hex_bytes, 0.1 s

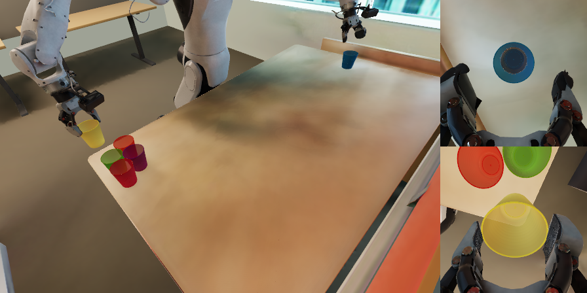R -488 451 633, 23 97 -12, -46 0 -89, 80. L 663 468 1289, 19 86 -47, -93 -1 -38, 95. Camera 616, -6 67 74, 100 8 0

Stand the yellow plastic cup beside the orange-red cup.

7E37FF8848008008006B07DE7FF856800800800347
